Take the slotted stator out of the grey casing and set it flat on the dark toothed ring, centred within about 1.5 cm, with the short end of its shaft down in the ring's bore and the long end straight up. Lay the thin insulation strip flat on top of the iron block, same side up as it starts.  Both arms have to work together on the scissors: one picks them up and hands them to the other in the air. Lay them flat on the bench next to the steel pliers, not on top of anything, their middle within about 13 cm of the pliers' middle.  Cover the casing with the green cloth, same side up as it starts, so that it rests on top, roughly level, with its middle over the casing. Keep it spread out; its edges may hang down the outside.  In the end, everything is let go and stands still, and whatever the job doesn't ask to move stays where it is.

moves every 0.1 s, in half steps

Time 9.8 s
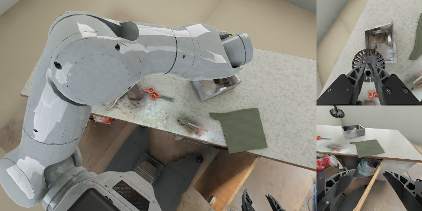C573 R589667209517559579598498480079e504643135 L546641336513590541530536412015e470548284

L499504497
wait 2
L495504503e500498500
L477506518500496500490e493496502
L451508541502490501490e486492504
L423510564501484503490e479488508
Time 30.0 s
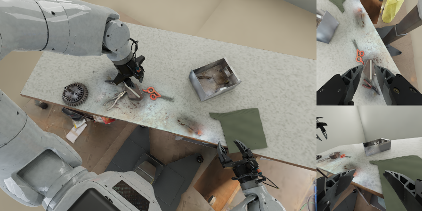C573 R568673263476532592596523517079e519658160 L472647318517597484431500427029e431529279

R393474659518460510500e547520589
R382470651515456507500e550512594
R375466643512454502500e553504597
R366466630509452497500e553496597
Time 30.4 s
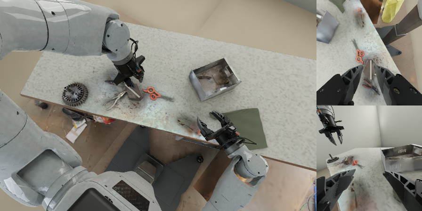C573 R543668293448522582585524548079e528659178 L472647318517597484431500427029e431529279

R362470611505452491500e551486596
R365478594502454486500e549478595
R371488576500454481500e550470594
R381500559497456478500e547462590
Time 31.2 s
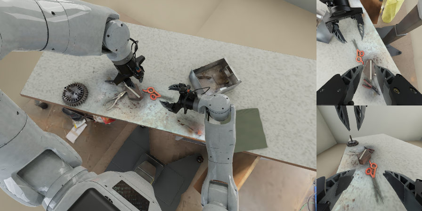C573 R501670315421545542551509586079e545647211 L472647318517597484431500427029e431529279

R481544508491476462500e532444558
R500546506491480463500e527444553
R517542505491482463500e523446547
R528538505492486466500e519450540
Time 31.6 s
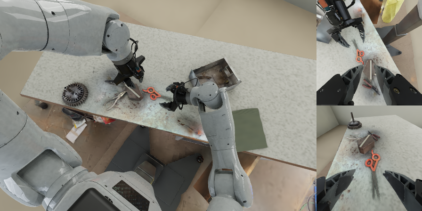C573 R500680316432569525538504592079e551635222 L472647318517597484431500427029e431529279

R532532504495490471500e515456532
R537526503496492473500e514462523
R535520503497494478500e510468520
R529512503497496484500e506476514
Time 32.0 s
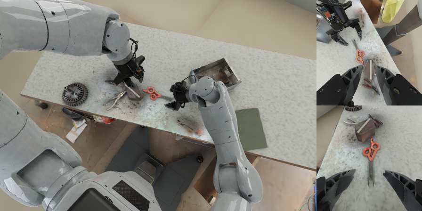C573 R507685317444580519534501594079e554629226 L472647318517597484431500427029e431529279

R516508501499498491500e503486509
R506502502e501494503
hold
hold
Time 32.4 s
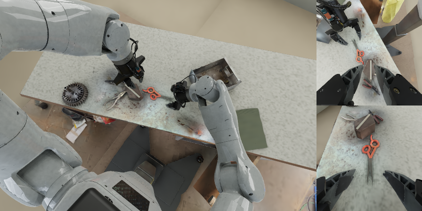C573 R508686317445582519533500594079e554627227 L472647318517597484431500427029e431529279

hold
hold
R502504501500500500460
R502506501500500500460
R500508500498500499473
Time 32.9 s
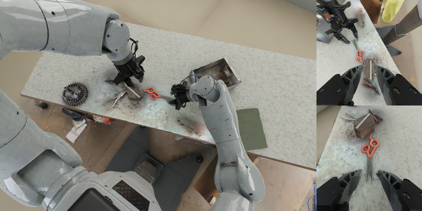C573 R509686317446582519533500594046e554627227 L472647318517597484431500427029e431529279

R498508499500500500492
R498508499
R500510500
R500510500
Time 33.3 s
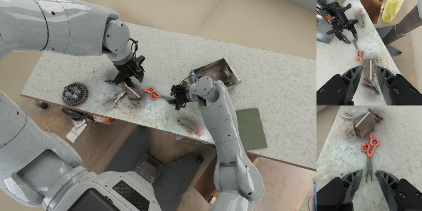C573 R509688317446582519533500594039e554628227 L472647318517597484431500427029e431529279

R501510498
R498510499
R498510499e500494506
R498510499498498499500e500492506
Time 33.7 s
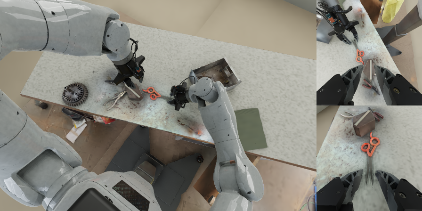C573 R508689317445582519533500594039e553628227 L472647318517597484431500427029e431529279

R503508499
R502506501
R498506499
R498508499
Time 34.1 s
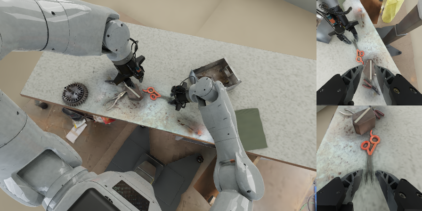C573 R509690317446582518532500595039e553627228 L472647318517597484431500427029e431529279

R498508499
R498510499
R498508499
R498510499
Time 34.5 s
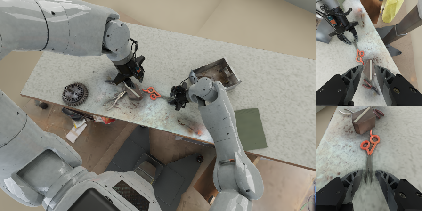C573 R509691317446582518532500595039e553627228 L472647318517597484431500427029e431529279

R499512497
R500500500
hold
hold
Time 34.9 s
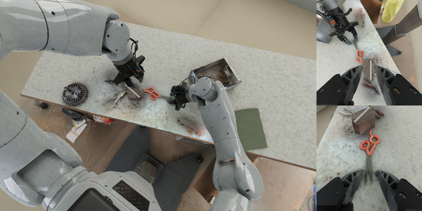C573 R509691318446582518532500595038e553627228 L472647318517597484431500427029e431529279

hold
R500502500500500500462
R500502500502500501462
R500502500502500501477
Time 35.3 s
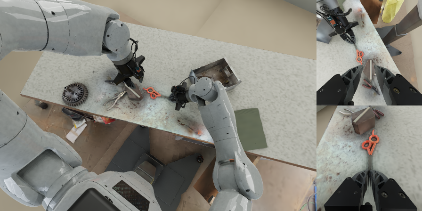C573 R509691318446582519532500595007e553627228 L472647318517597484431500427029e431529279

R498502499500500500494
R499502497500500500494
R501500498500500500494
R500486500
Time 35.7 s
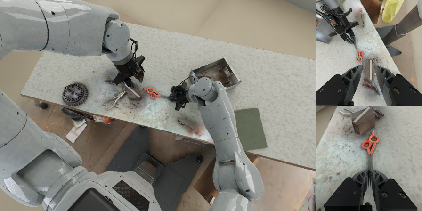C573 R509691317446582518532500595008e553627228 L472647318517597484431500427029e431529279

R500472500
R499440502
R499416504
R499404508
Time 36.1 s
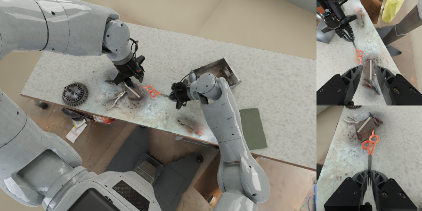C573 R509680317446582518532501595008e556624228 L472647318517597484431500427029e431529279

R502404507
R502424507
R500442506
R499468502e511474504
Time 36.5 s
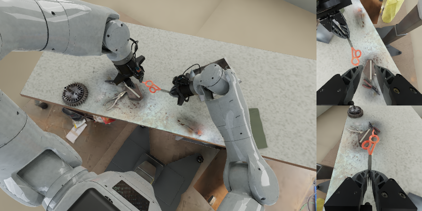C573 R508668317445582518532501595008e558619229 L472647318517597484431500427029e431529279

R499484504e510480503
R506496502
R501496503
R501494503
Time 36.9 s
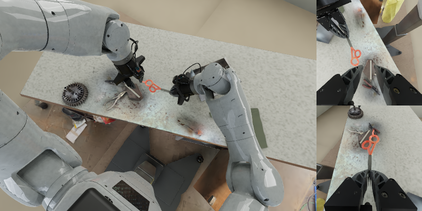C573 R509667317446582518532500595008e559617229 L472647318517597484431500427029e431529279

R499494502
R499496502
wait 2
R505496497500502500494e506498494
R520486490502508501494e524492476
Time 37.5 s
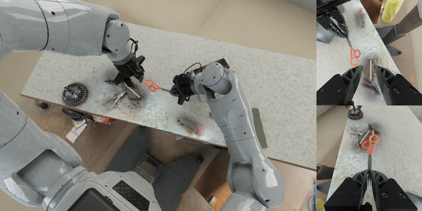C573 R509665317445582520534500594008e561616227 L472647318517597484431500427029e431529279

R541478477504518501494e545486449
R555474459504524501494e561480427
R559476439502526501494e563476413
R557480428499526497494e557472407
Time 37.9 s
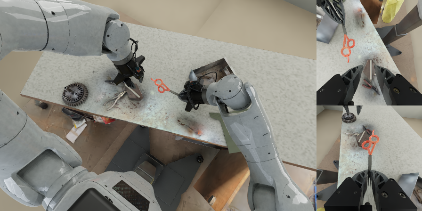C573 R520660308449580531550499587008e571612214 L472647318517597484431500427029e431529279

R548486423495522496494e545472411
R535490431495516496494e531476428
R521496454496510499494e517486453
R509500480e507494479
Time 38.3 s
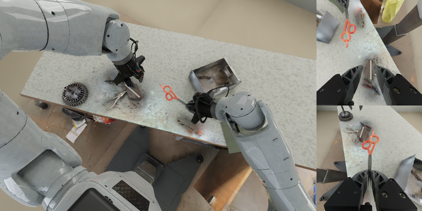C573 R526658297453582534559501581008e577608201 L472647318517597484431500427029e431529279

R501502496
hold
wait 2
L525506495495498494500e505506510
L591516479489494482500e519520531
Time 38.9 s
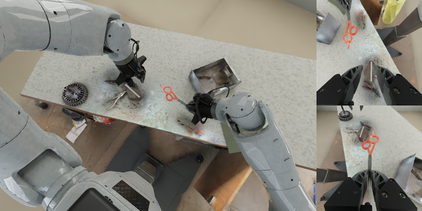C573 R526658297453582533559501581008e578608200 L477648317521596482433501426029e433531281

L661524457478490470500e534538553
L692522437471488466500e541552563
L676514434470486468500e536552558
L618504452478490478500e524538537
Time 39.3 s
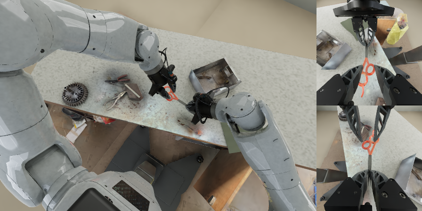C573 R526658297453582533559501581008e578608200 L511650306544584469441501419029e439538291

L548502480488496490500e512518516
L511500497
hold
hold
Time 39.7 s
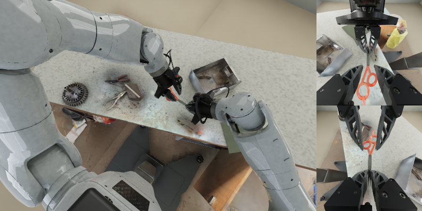C573 R526658297453582533559501581008e578608200 L515650304547582466442500419029e441541293

hold
L507518498e516506501
L518550489e547518504
L518560485e553522506
L506536489e528514505
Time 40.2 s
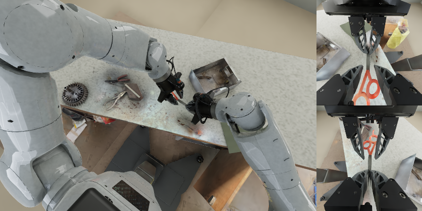C573 R526658297453582533559501581008e578608200 L518658302547582466442500419029e447543293

L502510501
hold
hold
hold
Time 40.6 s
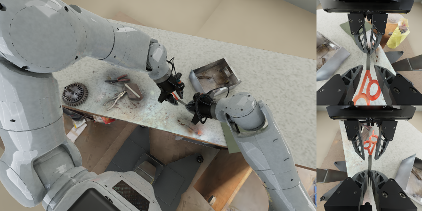C573 R526658297453582533559501581008e578608200 L518659303547582466442500419029e448544293

L500500500502500501470
L500500500502500501470
L500500500500500500484
L500500500500500500491
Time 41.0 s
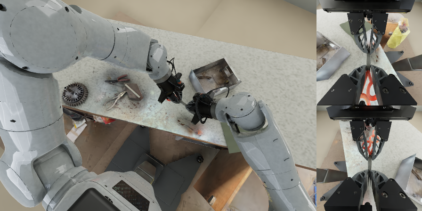C573 R526658297453582533559501581008e578608200 L518659303547582467442500419010e448544293

L500500500500500500491
L500500500500500500491
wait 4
R500500500500500500528
R500500500500500500528
R501500498500500500519
hold
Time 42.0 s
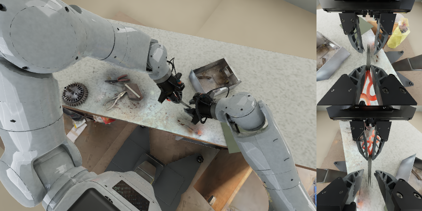C573 R526658297453582533559501581033e578608200 L518659303547582467442500419010e448544293

hold
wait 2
R508488496
R514476490
R524456485
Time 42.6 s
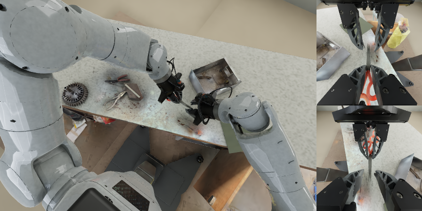C573 R527655295453582533559501581033e578606199 L518659303547582467442500419010e448544293

R532444479
R531446483
R525458487
R513478494
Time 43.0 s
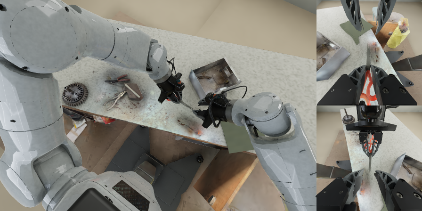C573 R533646292453582533559501581033e580602195 L518659303547582467442500419010e448544293

R504492499e503484497
Re503488499
hold
hold
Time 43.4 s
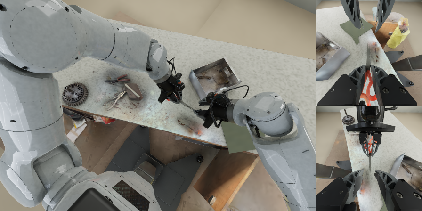C573 R533646292453582533559501581033e580600194 L518659303547582467442500419010e448544293

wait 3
R503504497e500500494
R512518489504502501500e503504478
R521536479508504502500e504508453
R529556463510508503500e503512430
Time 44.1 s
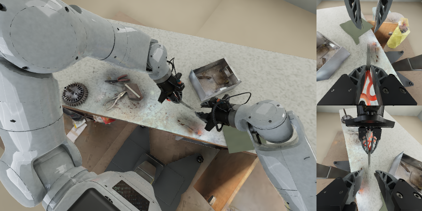C573 R536650290453579539560497580033e581601187 L518659303547582467442500419010e448544293

R529564448511510506500e499510411
R526568437513514511500e493504397
R523566428514518515500e486496386
R520558416515524518500e475484381
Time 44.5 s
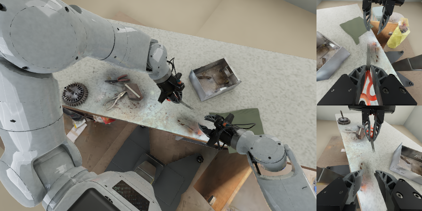C573 R541661279452569554569492572033e579601167 L518659303547582467442500419010e448544293

R517544413515530518500e465470380
R516530411515536519500e457458385
R519514414517542520500e449446396
R524502417515546519500e444438407
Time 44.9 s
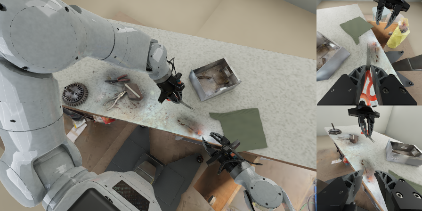C573 R546664263462553575587493549033e570592145 L518659303547582467442500419010e448544293

R529490421512548516500e443432423
R536484427510548514500e444430440
R536482434507544511500e449434456
R535484444503538509500e457444470
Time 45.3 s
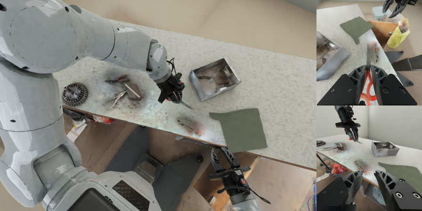C573 R554659250485544589598498518033e560579133 L518659303547582467442500419010e448544293

R526486458504528508500e468456481
R517494474501518503500e482474490
R506502487499508502500e492490498
hold
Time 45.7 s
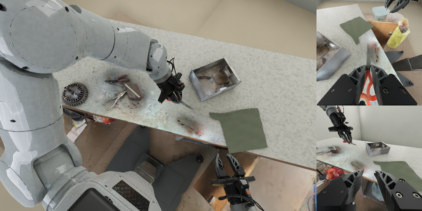C573 R557657246494542591600500507033e556574131 L518659303547582467442500419010e448544293

hold
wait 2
L496500499e497500501
L490502499497500501491e487502506
L482506498495498503491e477506514
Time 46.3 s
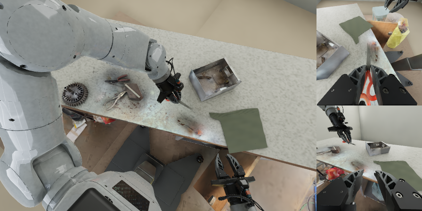C573 R557658246494542591600501507033e556574131 L517659303546582466442499418010e446544294

L472508495495496503491e464510520
L463512492493496502491e452514525
L459514491491496501491e440520529
L453516489491496503491e431528531
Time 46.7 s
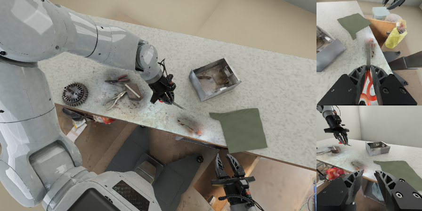C573 R557658246494542591600501507033e556574131 L508662302545582464445494417010e435548299

L450518484489496503491e423534530
L449518482487496500491e414542527
L445522480489494501491e407548523
L446522479490494499491e401554515
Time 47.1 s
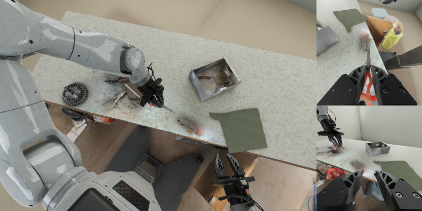C573 R557658246494542591600501507033e556574131 L497667299545580460448487416010e417556304

L450522478492494498491e397562507
L454522479494492498491e396570498
L459520478495490496491e397574486
L462520482497490495491e400578477
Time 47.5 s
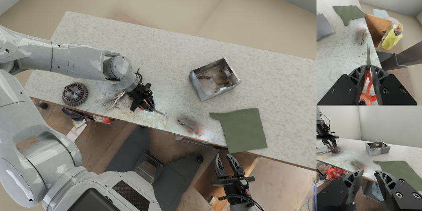C573 R557658246494542591600501507033e556574131 L488671297548578460452486413010e398569304

L463522484499488496491e404582465
L468520488499484496491e410584454
L471520493501482496491e417586444
L473518498506482495491e426584435
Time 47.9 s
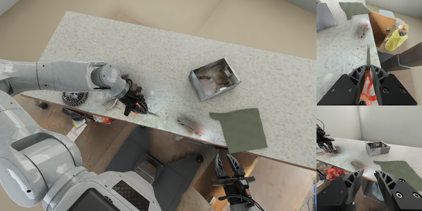C573 R557658246494542591600501507033e556574131 L479677296554578469463488408010e378588293

L474516502506480495491e435580427
L475516505505476497491e445574422
L474516510506474500491e455572418
L477512512507476498491e465566418
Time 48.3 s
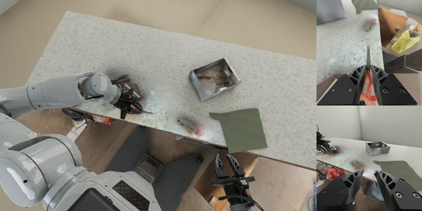C573 R557658246494542591600501507033e556574131 L473681298558580482479493402010e367603277

L477510514508476501491e473558420
L475510513506476502491e481552422
L475508511506476502491e488544427
L475508513506478502491e492536434
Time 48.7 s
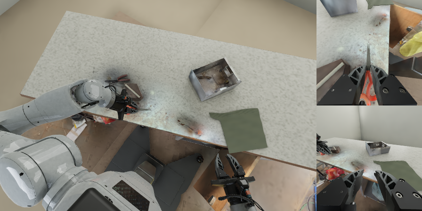C573 R557658246494542591600501507033e556574131 L467684301558581497497498400010e364614262

L478506510504482501491e497530444
L481504508502486501491e499522456
L488502505502490501491e500516468
L492502504501494503491e502508482
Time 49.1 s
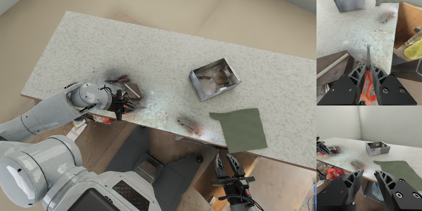C573 R557658246494542591600501507033e556574131 L463685303557582503506500400010e363618253

Le500502494
hold
L503496499
L503496499
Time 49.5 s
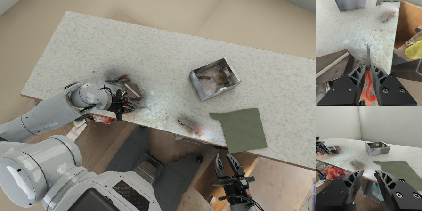C573 R557658246494542591600501507033e556574131 L463685303557582504507500400010e363618253

hold
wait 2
L500510500e501502498
L500530500e502506501
L499536502e503506503
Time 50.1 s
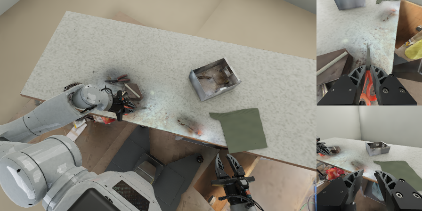C573 R557658246494542591600501507033e556574131 L463688302557582504507500400010e364619253

L500522500e502502501
L499506502
hold
hold
hold
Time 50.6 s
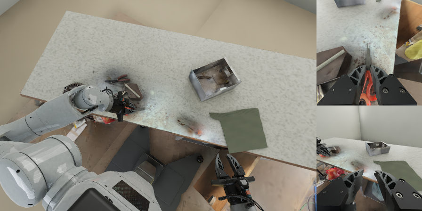C573 R557658246494542591600501507033e556574131 L463690302557582504507500400010e364619253

L499502502502500501519
L499500502500500500519
L501500498500500500514
hold
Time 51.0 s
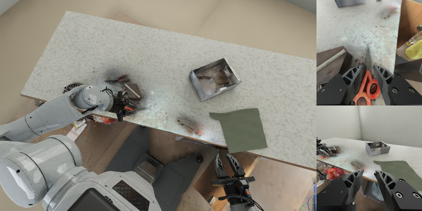C573 R557658246494542591600501507033e556574131 L463690303557582504507500400027e364619253

hold
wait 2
L496480499
L492460499
L508428501501500498525
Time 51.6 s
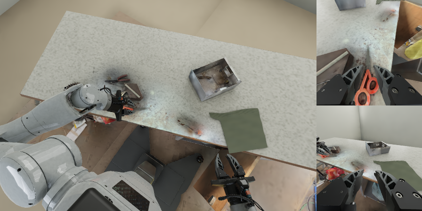C573 R557658246494542591600501507033e556574131 L462686303557582504507500400027e363618252

L527406500501498498525
L565408500503500499513
L594420503
L603428499
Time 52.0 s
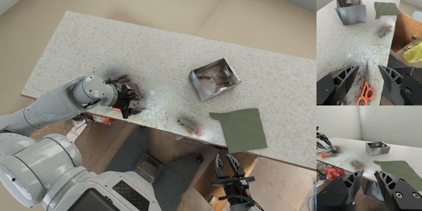C573 R557658246494542591600501507033e556574131 L473670302556583504509499400051e366621262

L601430499e540434645
L575448501
L556460503e537440587
L528478505e521466545
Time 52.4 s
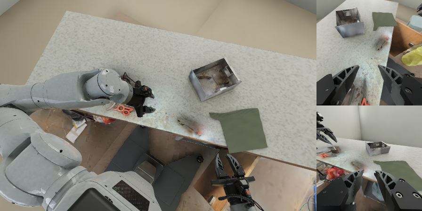C573 R557658246494542591600501507033e556574131 L490659301557582504507500400051e374609286

L508492507
hold
hold
hold
